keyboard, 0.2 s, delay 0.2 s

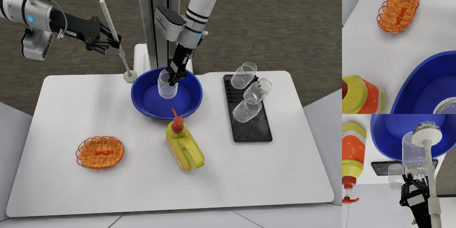R -139 322 329, 92 38 -4, 4 0 100, 15. L 12 466 297, -28 89 -36, -45 21 87, 5. Camera 650, 2 93 36, 100 -2 0

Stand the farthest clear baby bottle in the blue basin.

R> x15 L> d1 f11 x5
